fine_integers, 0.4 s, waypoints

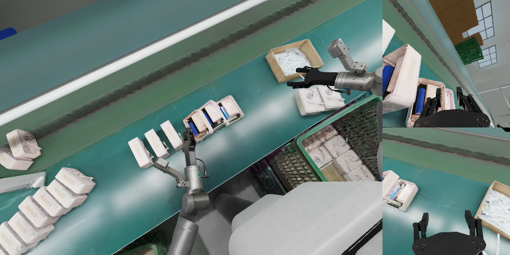R 355 -434 202, 73 31 -61, 37 -93 -3, 72. L 388 42 144, 91 -38 -16, -1 -41 91, 30. Camera 218 123 815, 26 -15 -95, -51 -86 0
35475,-43431,20176,-26111,-4855,-12748,7239,38827,4152,14408,17325,7120,11226,2991

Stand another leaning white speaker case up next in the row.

35475,-43431,20176,-26111,-4855,-12747,7240,39376,-2346,13223,20071,5173,12883,2971
